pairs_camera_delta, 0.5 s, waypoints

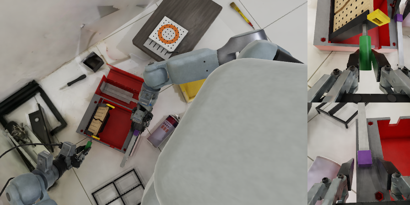R -77 130 1107, -28 79 54, -92 -38 8, 39. L -269 183 1002, 40 -27 88, 89 32 -31, 18. Camera 1200, 0 -20 -98

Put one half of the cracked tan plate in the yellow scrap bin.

R: position x=-1 y=-6 z=-21 rotation rx=+0.1 ry=-0.4 rz=+0.1 grip=+1 | L: position x=-6 y=-2 z=-2 rotation rx=+0.3 ry=-0.9 rz=-0.3 grip=-18
